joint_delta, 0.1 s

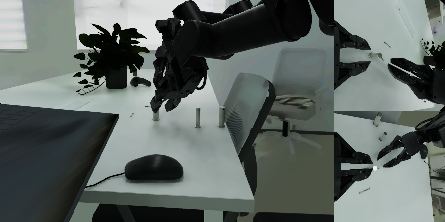R joints -43 -36 49 -88 -9 39 58, 522 -80 107, 10 59 -80, 98 -19 -1, 16. L joints -45 35 -70 -88 43 27 -12, 508 -6 53, 38 -67 -64, -87 -50 1, 37. Camera 399 873 258, 10 -97 -24, -99 -10 0

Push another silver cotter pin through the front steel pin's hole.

R498470485465488514514499 L491541515428525533511499
